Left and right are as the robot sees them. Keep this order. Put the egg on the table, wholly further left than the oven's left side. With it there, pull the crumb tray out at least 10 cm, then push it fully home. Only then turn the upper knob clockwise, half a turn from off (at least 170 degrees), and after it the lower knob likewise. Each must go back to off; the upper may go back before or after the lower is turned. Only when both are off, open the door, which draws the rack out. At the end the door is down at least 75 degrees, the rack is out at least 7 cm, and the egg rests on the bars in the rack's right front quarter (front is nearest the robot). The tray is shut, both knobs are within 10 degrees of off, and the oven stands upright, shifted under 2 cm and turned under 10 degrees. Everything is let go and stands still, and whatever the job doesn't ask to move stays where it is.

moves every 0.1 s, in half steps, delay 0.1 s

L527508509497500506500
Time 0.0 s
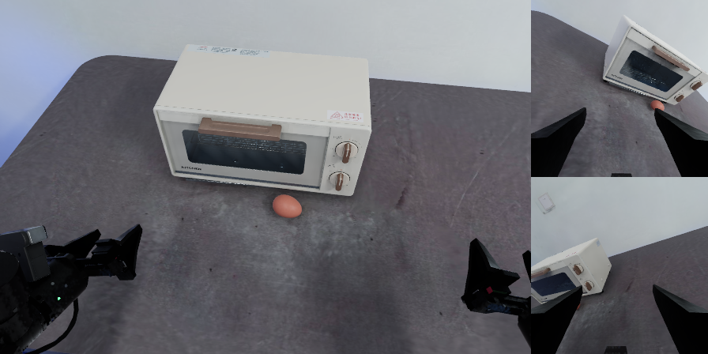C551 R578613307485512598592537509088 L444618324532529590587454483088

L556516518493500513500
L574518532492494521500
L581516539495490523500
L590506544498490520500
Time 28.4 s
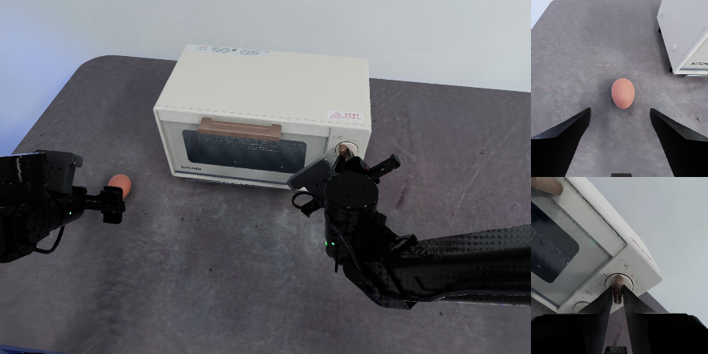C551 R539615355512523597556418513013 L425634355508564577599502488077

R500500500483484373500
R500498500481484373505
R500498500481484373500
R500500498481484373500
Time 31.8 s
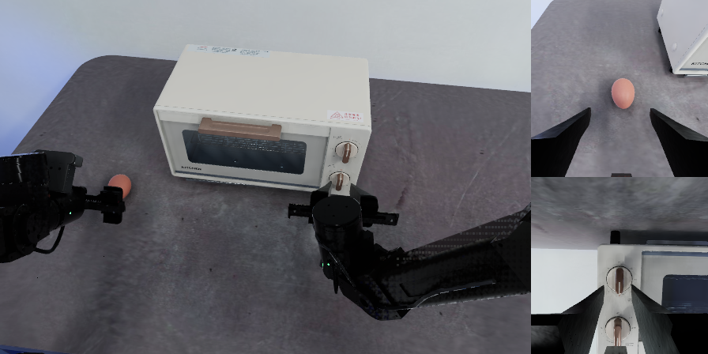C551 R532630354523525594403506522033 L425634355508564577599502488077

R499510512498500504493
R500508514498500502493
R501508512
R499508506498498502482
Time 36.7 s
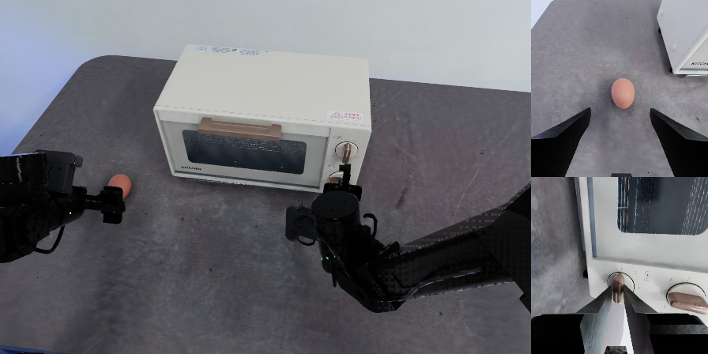C551 R538631356518537591492408539014 L425634355508564577599502488077

R498500498480464378500
R498502498479464376500
R498502498479462376500
R498502500479462376500
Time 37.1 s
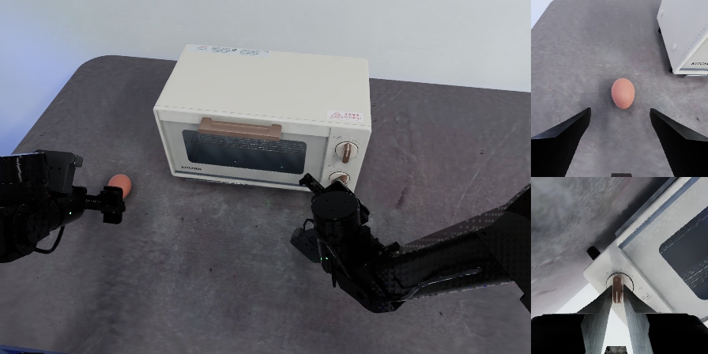C551 R534630356523531592418454536013 L425634355508564577599502488077

R498504498479462376500
R500504498486476419500
R500504498494488462500
R500504498497496488522
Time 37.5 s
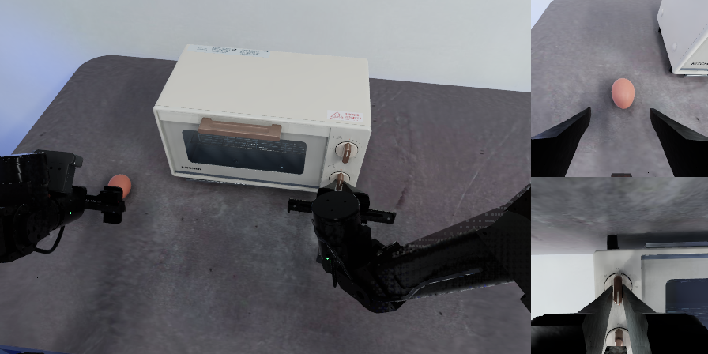C551 R532631356523526594403504522012 L425634355508564577599502488077

R500504498497498494522
R498506496497498494513
R497508494498498496500
R497508494
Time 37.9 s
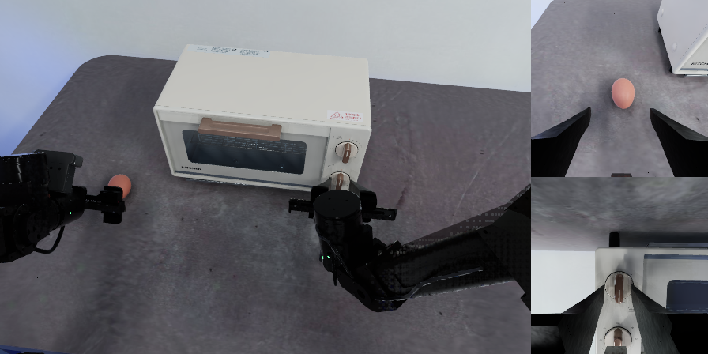C551 R533631357523525594403505522033 L425634355508564577599502488077

R496506496
R498502498
R494476462
R489450427
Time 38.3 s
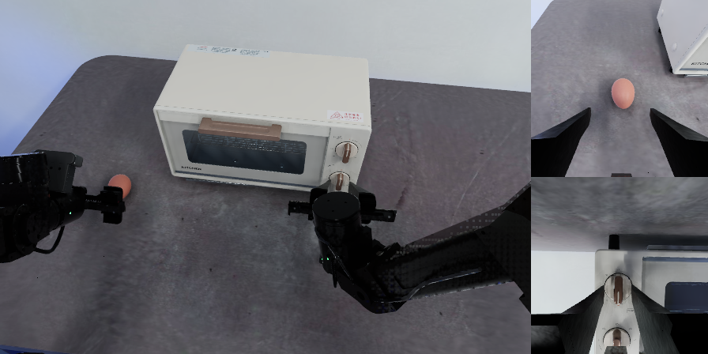C551 R533630354523526594403507522033 L425634355508564577599502488077

R492460447
R502490482
R506506497
hold
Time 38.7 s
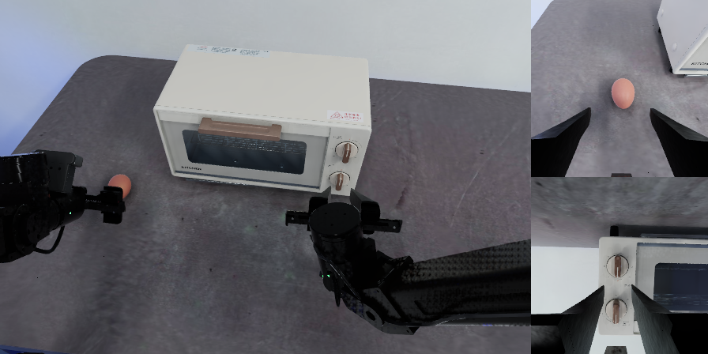C551 R531625347522525594402507521033 L425634355508564577599502488077

hold
hold
R483482496498508530500
R467464492495514563500
